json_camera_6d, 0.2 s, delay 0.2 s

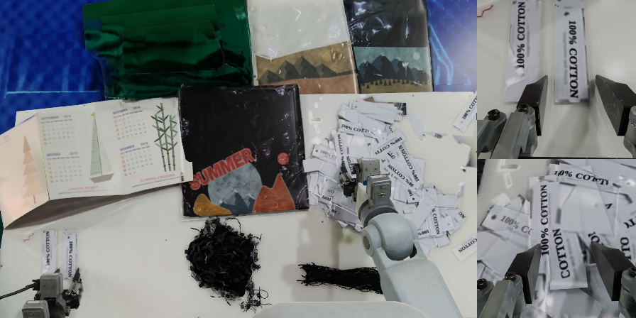R 268 15 1427, -7 -46 89, 100 -10 3, 47. L -385 255 1376, -3 -43 90, 100 -4 1, 44. Camera 1408, 0 -25 -97
{"right": {"position": [0.268, 0.015, 1.427], "rotation": [-0.071, -0.883, -0.464, 0.995, -0.095, 0.029], "gripper": 0.047}, "left": {"position": [-0.385, 0.255, 1.376], "rotation": [-0.036, -0.900, -0.434, 0.999, -0.045, 0.011], "gripper": 0.044}}

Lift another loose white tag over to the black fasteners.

{"right": {"position": [0.269, 0.015, 1.428], "rotation": [-0.073, -0.884, -0.462, 0.995, -0.097, 0.028], "gripper": 0.026}, "left": {"position": [-0.383, 0.251, 1.363], "rotation": [-0.037, -0.900, -0.434, 0.999, -0.046, 0.009], "gripper": 0.056}}
